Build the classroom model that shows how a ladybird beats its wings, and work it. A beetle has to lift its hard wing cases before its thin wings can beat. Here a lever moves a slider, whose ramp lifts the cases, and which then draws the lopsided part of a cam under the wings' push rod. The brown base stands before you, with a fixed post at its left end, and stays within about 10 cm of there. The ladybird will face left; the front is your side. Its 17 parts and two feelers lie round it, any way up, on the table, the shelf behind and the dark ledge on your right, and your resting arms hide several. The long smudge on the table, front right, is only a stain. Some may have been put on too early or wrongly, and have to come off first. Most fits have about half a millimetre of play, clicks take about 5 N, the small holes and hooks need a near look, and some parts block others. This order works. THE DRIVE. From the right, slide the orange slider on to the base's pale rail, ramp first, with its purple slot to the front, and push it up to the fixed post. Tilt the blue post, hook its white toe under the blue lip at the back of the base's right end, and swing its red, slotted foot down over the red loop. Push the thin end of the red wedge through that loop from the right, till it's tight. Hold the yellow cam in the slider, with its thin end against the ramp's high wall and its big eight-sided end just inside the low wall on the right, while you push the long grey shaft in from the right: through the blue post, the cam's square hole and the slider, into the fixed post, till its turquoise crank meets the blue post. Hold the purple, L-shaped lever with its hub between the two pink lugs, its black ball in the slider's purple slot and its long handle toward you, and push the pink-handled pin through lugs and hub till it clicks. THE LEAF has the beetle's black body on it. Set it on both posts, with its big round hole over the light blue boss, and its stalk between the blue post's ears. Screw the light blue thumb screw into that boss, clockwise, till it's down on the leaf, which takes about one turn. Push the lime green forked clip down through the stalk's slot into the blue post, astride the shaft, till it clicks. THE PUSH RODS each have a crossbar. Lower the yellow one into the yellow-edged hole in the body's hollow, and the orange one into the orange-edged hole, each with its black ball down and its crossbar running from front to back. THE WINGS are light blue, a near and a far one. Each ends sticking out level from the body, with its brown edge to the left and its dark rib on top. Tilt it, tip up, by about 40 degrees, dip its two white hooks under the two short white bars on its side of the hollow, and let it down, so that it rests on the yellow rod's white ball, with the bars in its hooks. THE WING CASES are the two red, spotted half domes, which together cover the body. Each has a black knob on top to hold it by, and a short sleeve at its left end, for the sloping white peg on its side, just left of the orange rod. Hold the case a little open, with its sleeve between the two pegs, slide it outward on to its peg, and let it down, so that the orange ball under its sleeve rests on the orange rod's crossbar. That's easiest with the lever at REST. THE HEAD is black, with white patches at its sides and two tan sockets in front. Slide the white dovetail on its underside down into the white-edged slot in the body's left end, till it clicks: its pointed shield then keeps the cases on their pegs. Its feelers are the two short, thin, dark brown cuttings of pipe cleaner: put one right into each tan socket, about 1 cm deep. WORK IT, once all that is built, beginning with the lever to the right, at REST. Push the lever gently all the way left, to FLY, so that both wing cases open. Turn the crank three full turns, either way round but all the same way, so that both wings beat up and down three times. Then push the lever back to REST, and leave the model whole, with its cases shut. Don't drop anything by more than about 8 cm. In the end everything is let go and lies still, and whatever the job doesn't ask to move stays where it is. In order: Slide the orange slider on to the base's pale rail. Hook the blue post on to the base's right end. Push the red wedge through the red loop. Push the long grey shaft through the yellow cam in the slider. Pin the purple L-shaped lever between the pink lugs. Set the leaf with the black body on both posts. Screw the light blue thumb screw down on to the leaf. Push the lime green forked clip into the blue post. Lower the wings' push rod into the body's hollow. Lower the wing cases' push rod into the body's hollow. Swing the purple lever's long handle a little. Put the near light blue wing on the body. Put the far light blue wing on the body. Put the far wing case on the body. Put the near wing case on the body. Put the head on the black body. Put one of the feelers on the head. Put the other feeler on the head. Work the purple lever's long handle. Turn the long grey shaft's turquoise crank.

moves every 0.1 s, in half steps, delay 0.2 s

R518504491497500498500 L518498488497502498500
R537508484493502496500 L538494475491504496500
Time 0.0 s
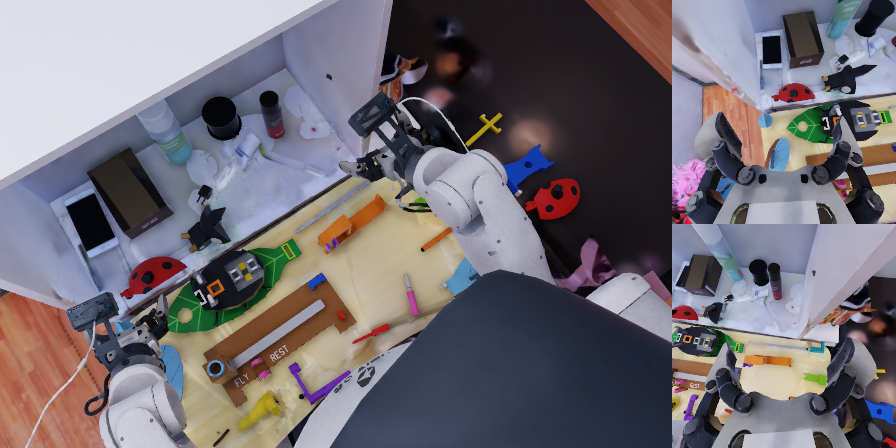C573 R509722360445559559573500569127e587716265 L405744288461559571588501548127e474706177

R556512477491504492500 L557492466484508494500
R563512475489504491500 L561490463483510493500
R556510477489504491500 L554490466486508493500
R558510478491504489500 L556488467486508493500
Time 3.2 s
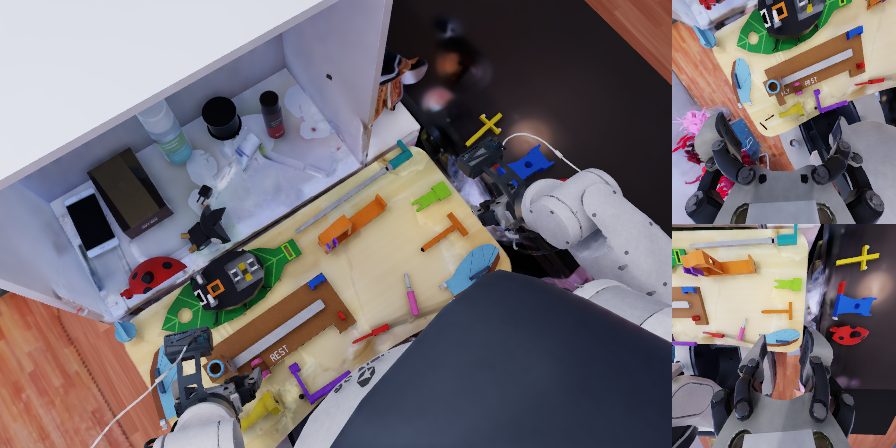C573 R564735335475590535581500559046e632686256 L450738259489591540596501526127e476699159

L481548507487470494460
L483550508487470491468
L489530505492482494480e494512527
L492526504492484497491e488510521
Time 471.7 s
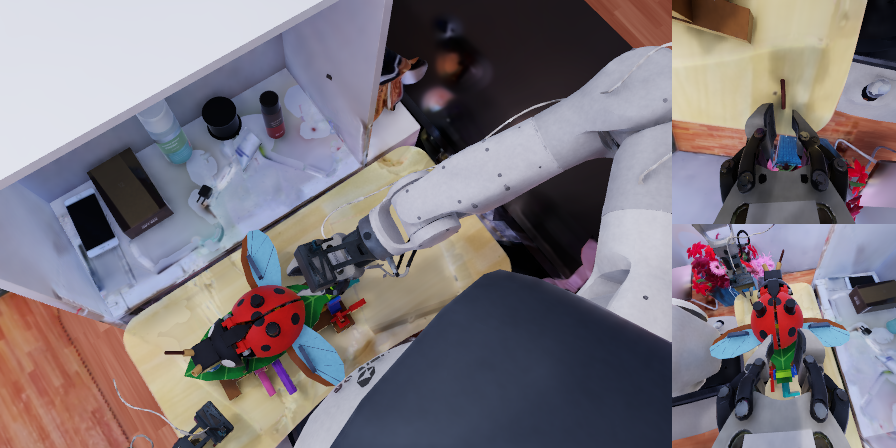C573 R480726294422550463457499590027e589645334 L439788227525593526575499433021e407651212

L501510503
L501508503
L502506501
L501506503
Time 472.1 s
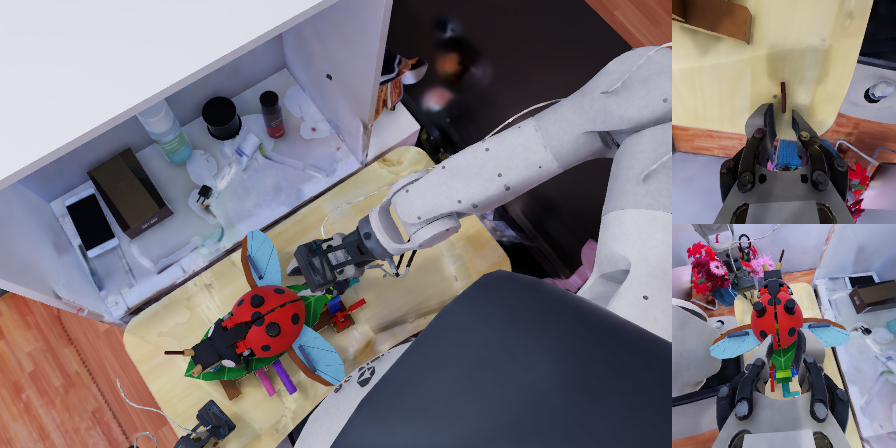C573 R480726294422550463457499590027e589645334 L439790228525593526575499433021e407653213

L501506503
hold
hold
L502502501502500501479
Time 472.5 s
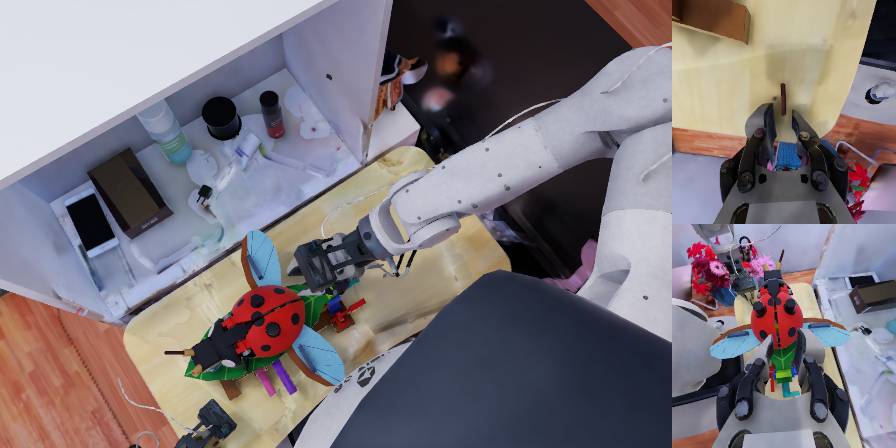C573 R480726294422550463457499590027e589645334 L439791228525593526575499433021e408654213

L502502501502500501479
L500498500502500501488
hold
hold
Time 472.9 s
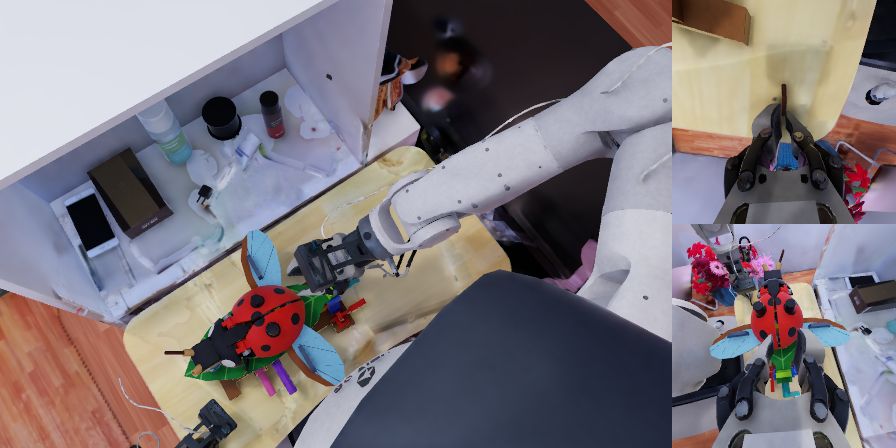C573 R480726294422550463457499590027e589645334 L440791228524593527575500433003e408654213

hold
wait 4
L500486500
L500470500
L498450503495498504497
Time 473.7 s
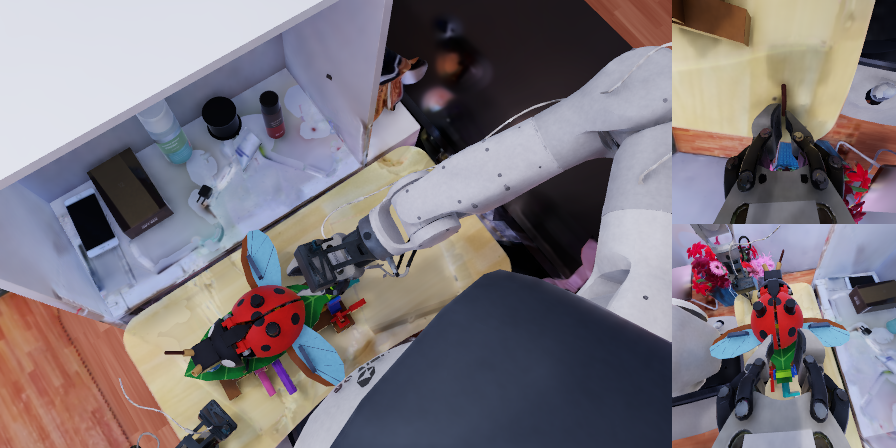C573 R480726294422550463457499590027e589645334 L440790228524593527575500433003e407653213

L495434504490498508497
L494416516485496512497
L491406521479492517497
L489396531479494517497
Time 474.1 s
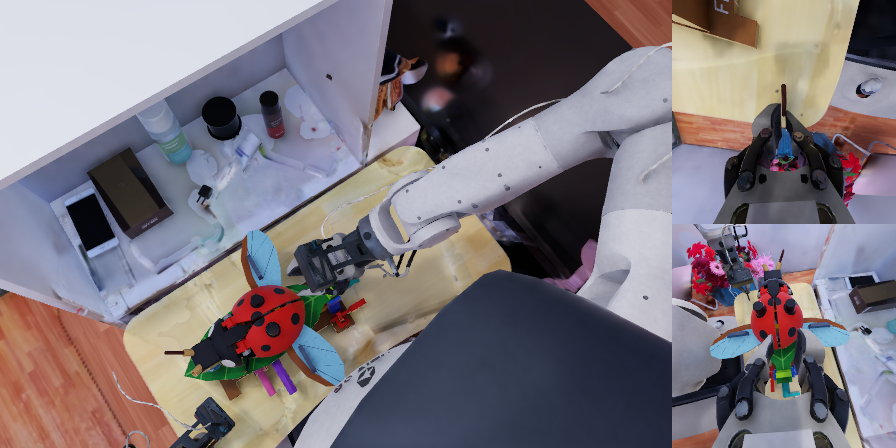C573 R480726294422550463457499590028e589645334 L438780228520596522576499434003e406642213

L489394534480496515497
L486396539482496517497
L487396542482496517497
L488398547482498517497
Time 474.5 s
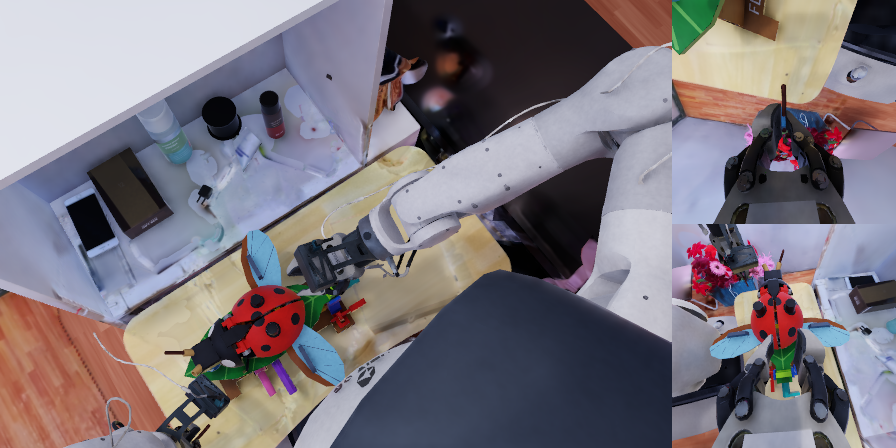C573 R480726294422550463457499590028e589645334 L435761232506600506580498439003e408623215

L485400550482498517497
L488406554481496518497
L490410558478496522497
L494436559478498522497
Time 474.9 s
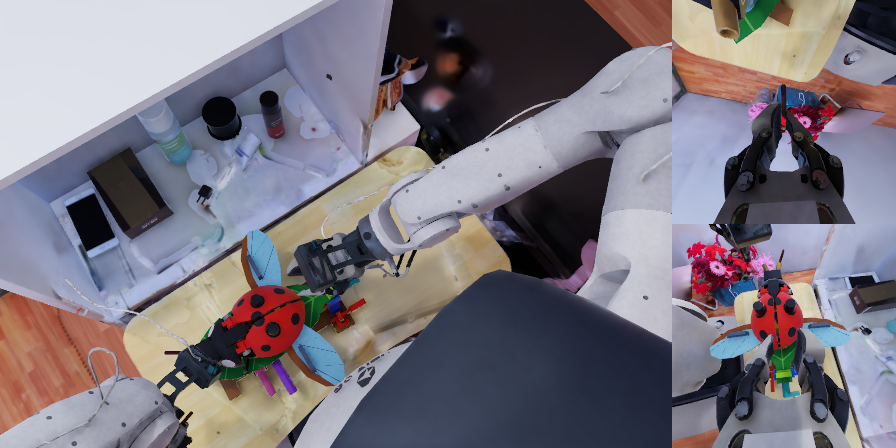C573 R480726294422550463457499590028e589645334 L432741238494599489583498444003e414607219

L500460558478498522497
L508490542487498513497
L511508527
L508512513
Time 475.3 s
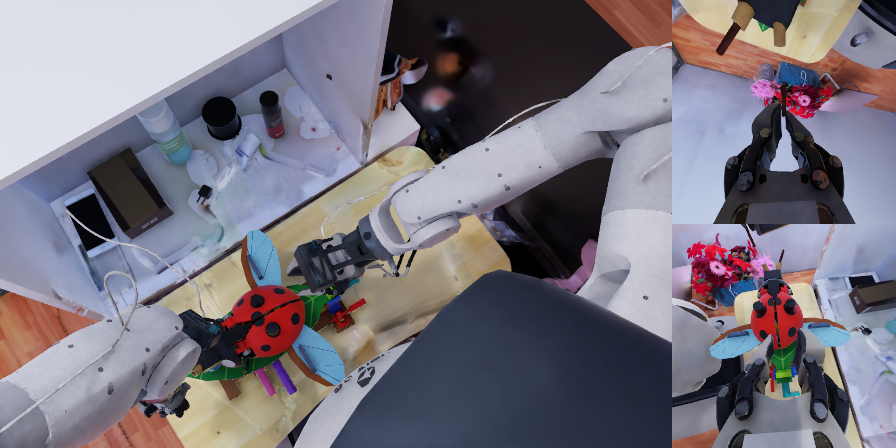C573 R480726294422550463457499590028e589645334 L431729247481594472585502447003e423601230

L508510513
L508510513497500501497
L509510511
L508510510
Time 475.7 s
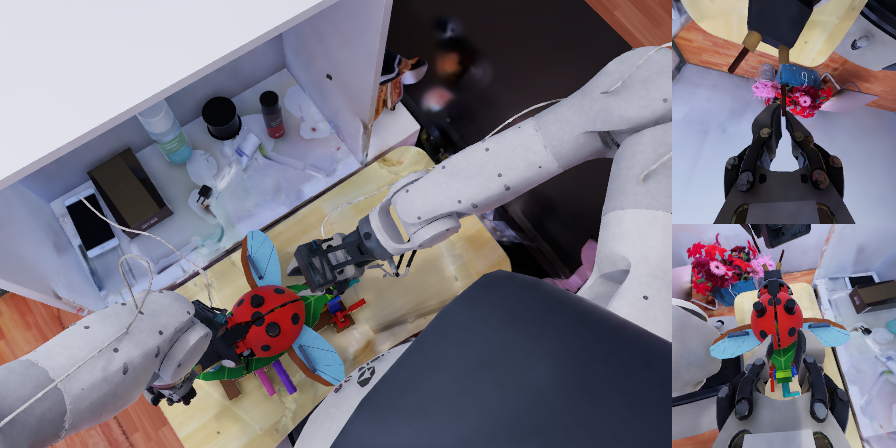C573 R480726294422550463457499590028e589645334 L432731250480594471585502447003e425603234

L506506506
L503502502
hold
hold
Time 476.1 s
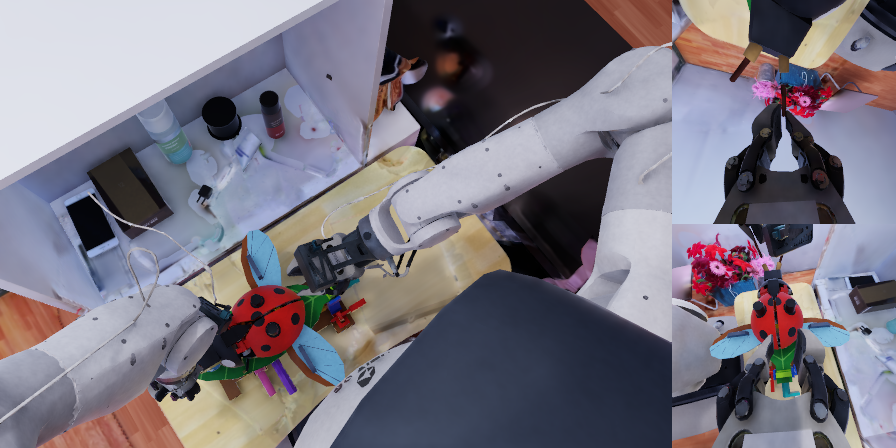C573 R480726294422550463457499590028e589645334 L433732252479593470585502447003e425605236

L503504502495502504497
L503506502491502506497
L503504502493502503497
hold
hold
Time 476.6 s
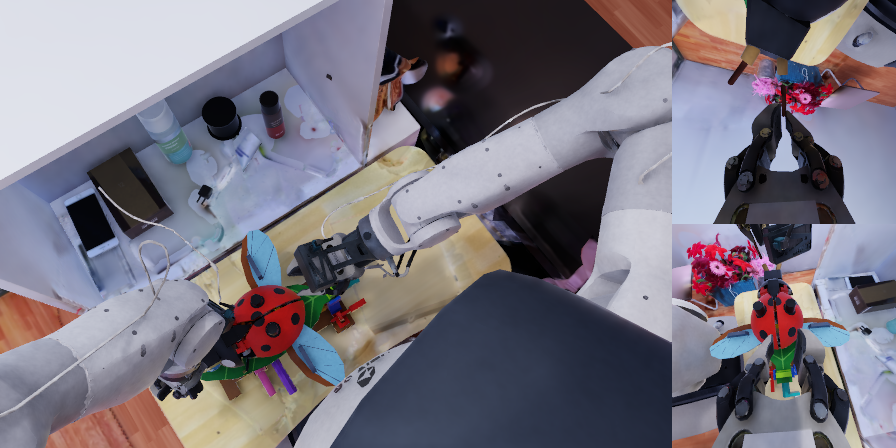C573 R480726294422550463457499590028e589645334 L434732252477592467584502446003e427606239

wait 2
L502504504
L503508507
L504508508
L504508508
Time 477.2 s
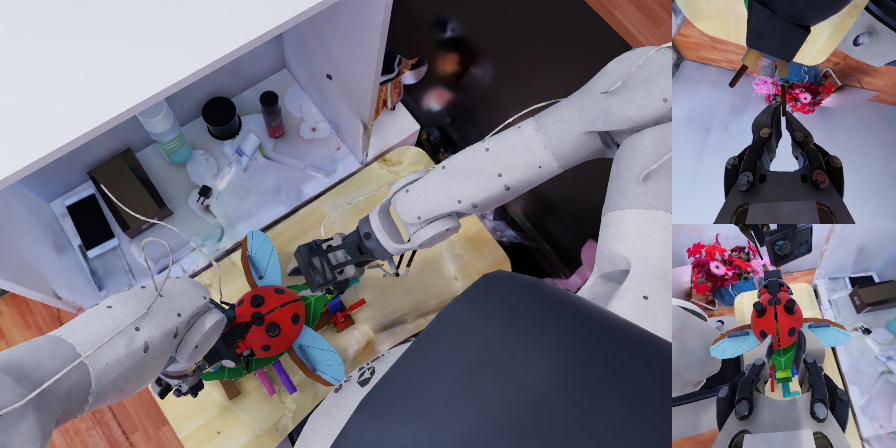C573 R480726294422550463457499590028e589645334 L434733252477591467584502446003e427606240

L504508508
L504510508
L504506505
hold
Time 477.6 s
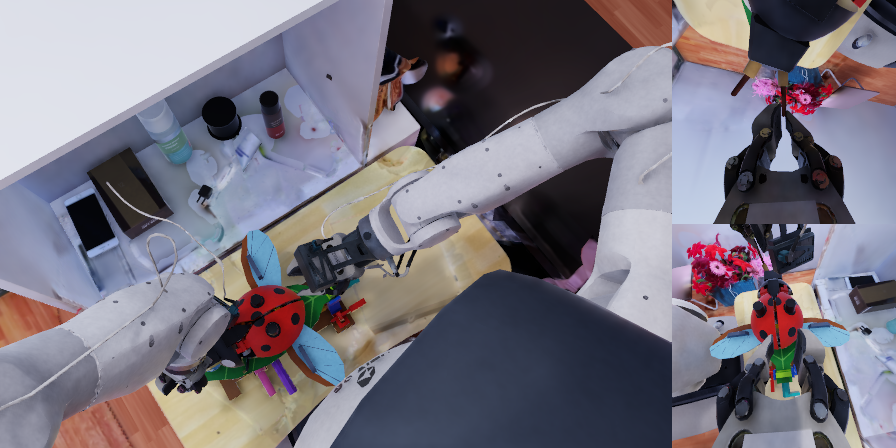C573 R480726294422550463457499590028e589645334 L435735254477591466584501446003e428608241

hold
hold
L500500500504500498497
L500500500505502496497
L499500502
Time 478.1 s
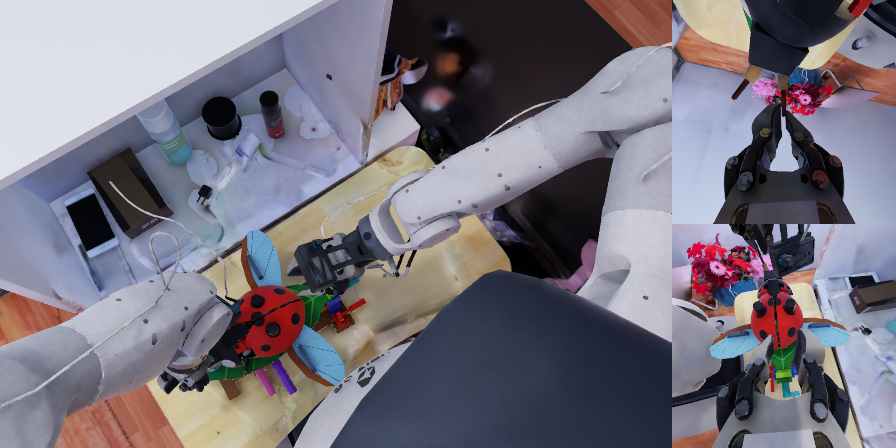C573 R480726294422550463457499590028e589645334 L435735254477592467584501446003e428609242

L502504504
L503506507
L506508506
L502504504
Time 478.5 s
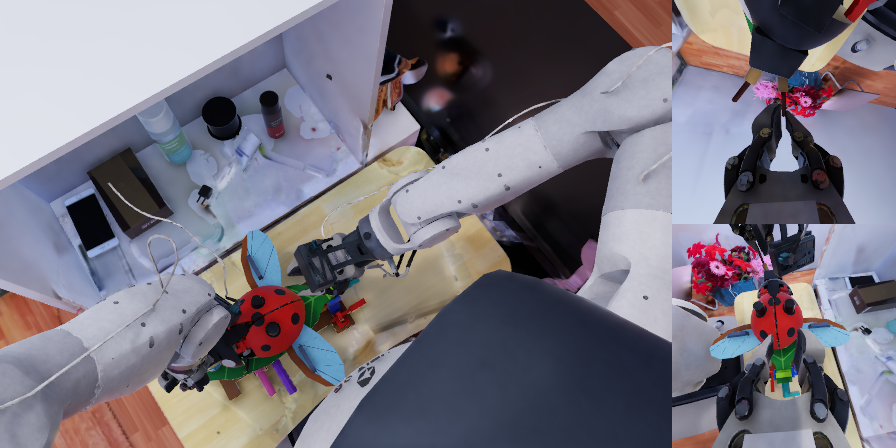C573 R480726294422550463457499590028e589645334 L435736255478592468584501445003e427609241

hold
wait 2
L501502503501500498519
L501502503501500498519
L500500500500500500515
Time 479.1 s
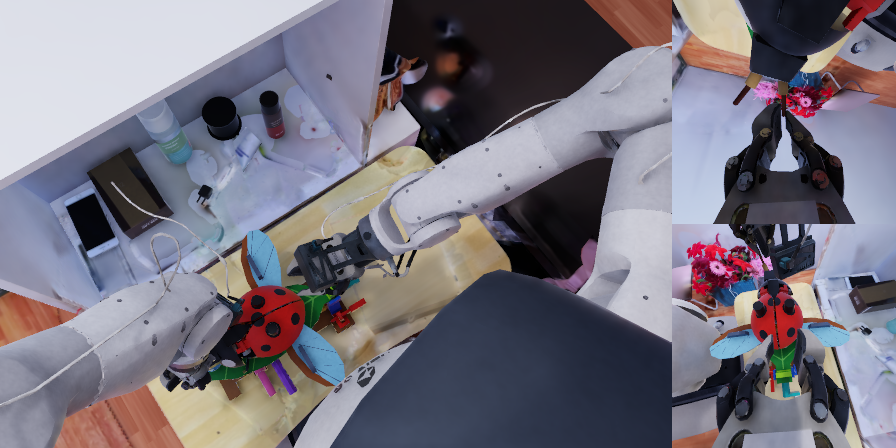C573 R480726294422550463457499590028e589645334 L436736255478592468583501445005e428609242

hold
hold
hold
hold
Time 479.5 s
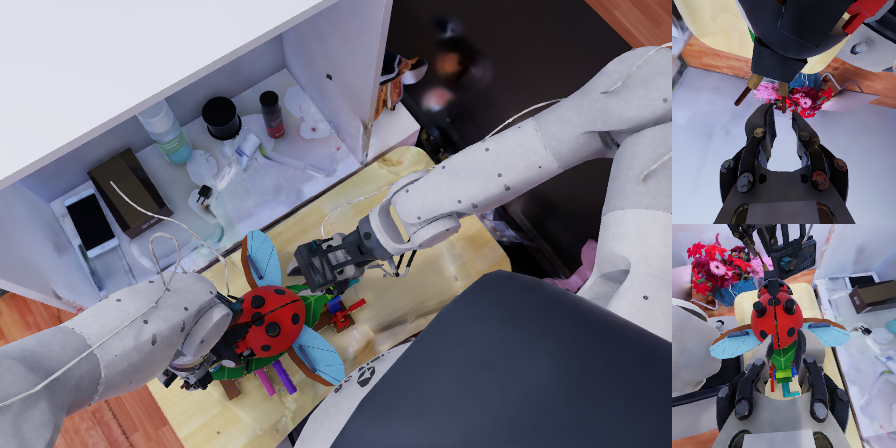C573 R480726294422550463457499590028e590645334 L436736256478592469584501445021e428609242

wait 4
R515512510504500498500 L504482508
R530526520508498496500 L508464513
R545536530510498492500 L512458518505496496500
R550540536514500490500 L512460515509490494500
R547536534514502490500 L508466513506490494500
R548534532511500491500 L509480508508488491500
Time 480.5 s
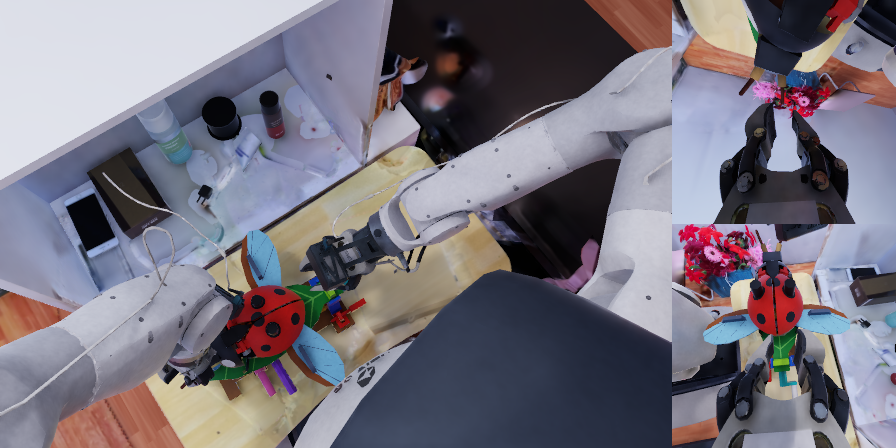C573 R486731298424555465455495589028e593645333 L438730257480593469585500447021e428606239

R553536533511498491500 L509492504512484489500
R554540538514500490500 L508496498513480487500
R554540538515500488515 L511500495513480487500
R555538537515500488515 L512504493512480489500
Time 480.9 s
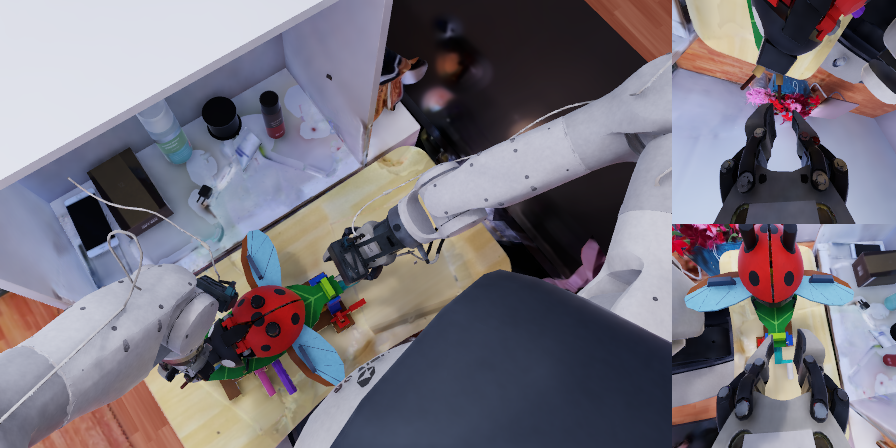C573 R496739305428563470454490588028e599644332 L440727259489596474589498455021e424603233

R555538537514500490510 L513506492511480488500
R552542537515500488500 L513508492512480486500
R552546537516500487500 L514510490512480486500
R550544536518500488500 L515512488511482488500
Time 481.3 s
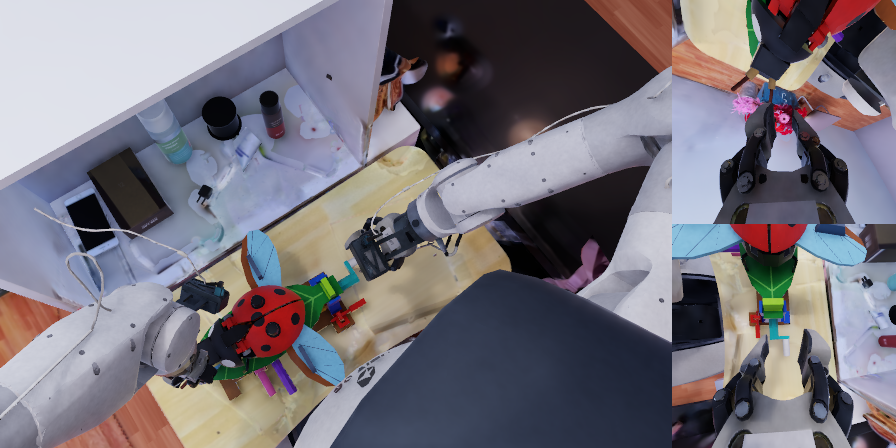C573 R507746312434571476452484586042e603644330 L443728258501598482594493468021e419603226

R542554535522500486500e483496508 L520518485512478486516
R532562531525500481500e459498518 L525524481514474483516
R522544514517496485500 L517518482509482487511
R499536502507498493500 L518520481511482488500
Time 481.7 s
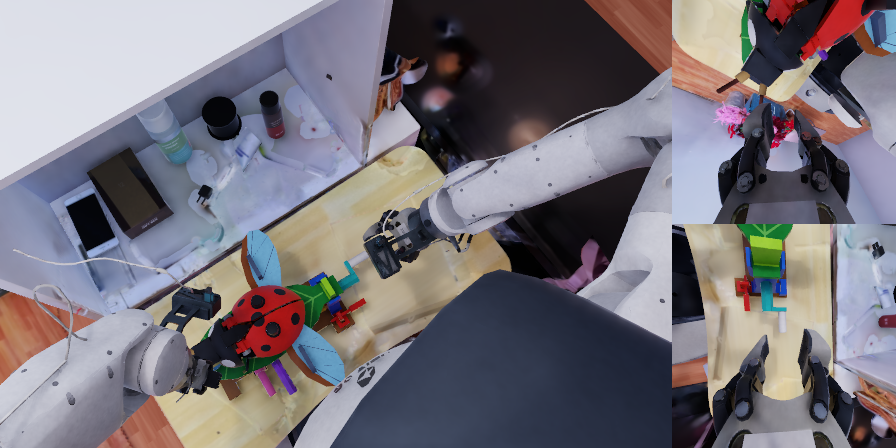C573 R516756319441580488450476583042e602644330 L447731257513599493597486481031e414606218

R481542499 L527528482516476484500
R485530497 L533536472515472481500
R497512498 L533538472515472481500
L533540472514472478500
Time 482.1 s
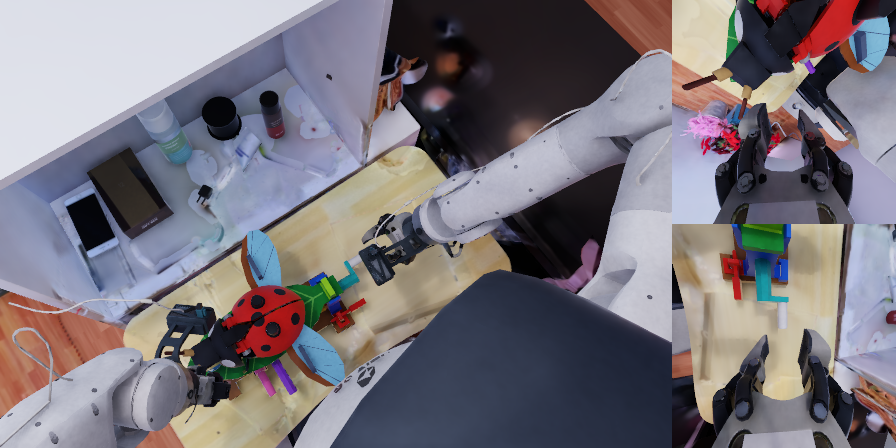C573 R515764320446583492448474581042e595647333 L451735255523597507597478494037e409612208

L533542469514470478500
L534542470516470480500
L536544471513472480500
L535544473513472480500
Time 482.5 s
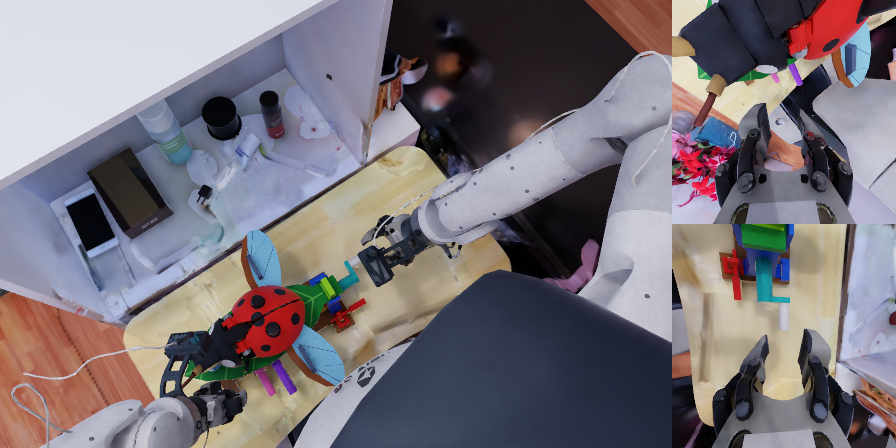C573 R515765320446584492448474581042e594647333 L457742251533591525593464509037e405622198

L529544474516472480500
L528544476514472478500
L527546477513470480500
L526542483515470481500
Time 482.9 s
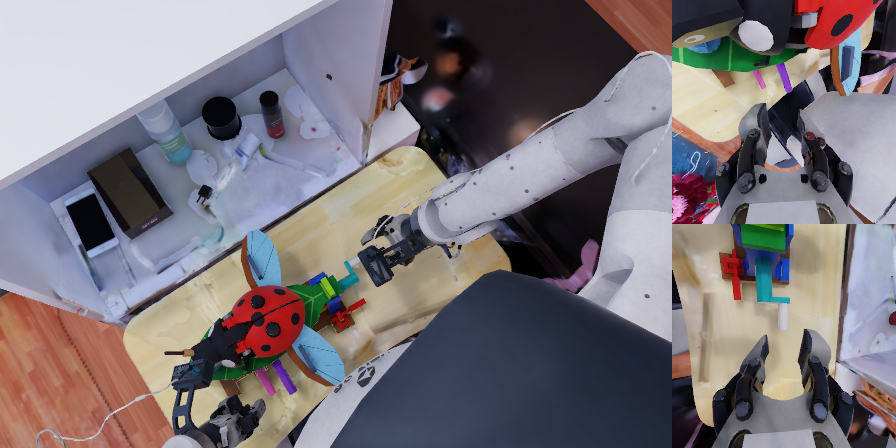C573 R515765320446584492448474581042e594647333 L464750248539581544584449521037e403634192

L526540483515472481500
L522538488515474481500
L521536490515474481500
L518532495515474481500
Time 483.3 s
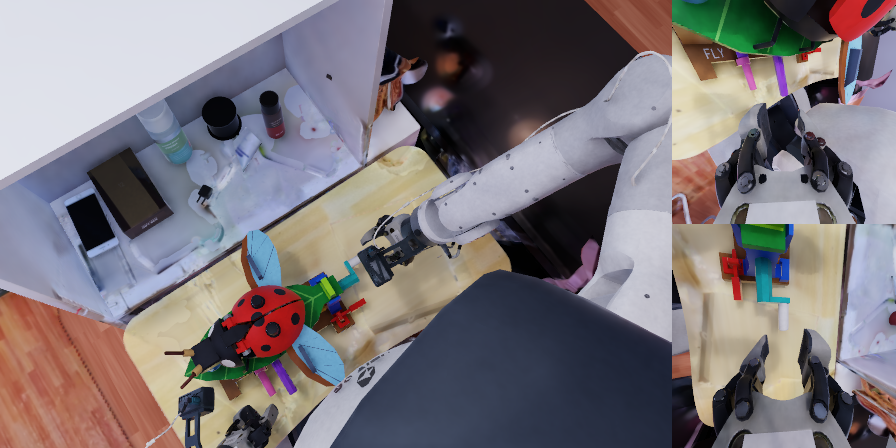C573 R515765320446584492448474581042e594647333 L469757246538569561570435530037e404647190

L517528499515474481500
L510520499508484488500
L509516501502494497500
L502512511
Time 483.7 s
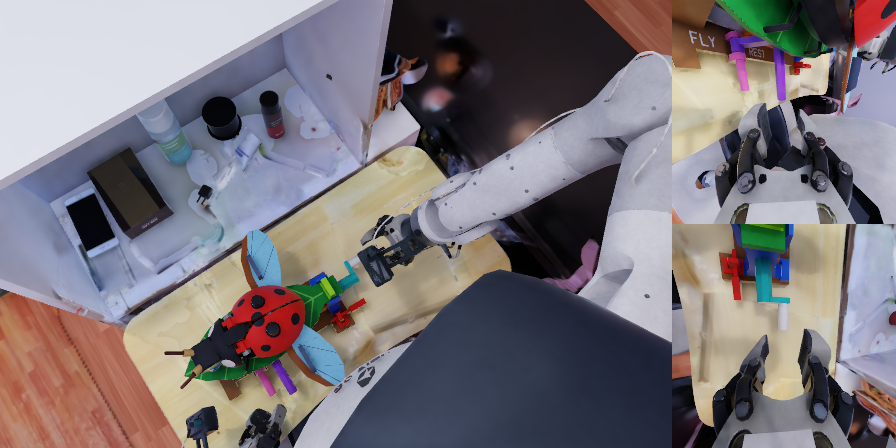C573 R515765320446584492448474581042e594647333 L472762246534557575556424533037e407660191

L504510512501498498500
L502510511
L505510511501496498500
L504510512
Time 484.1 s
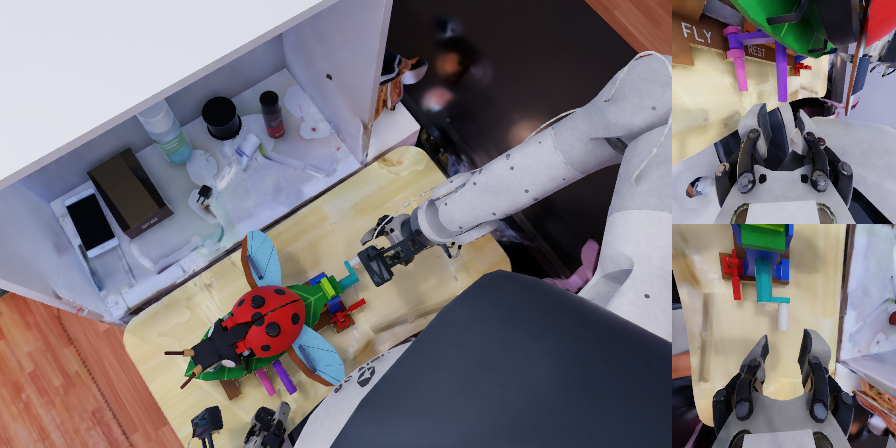C573 R515765320446584492448474581042e594647333 L473764248533556576554423533037e408664193

L503508509
L499504504
hold
hold
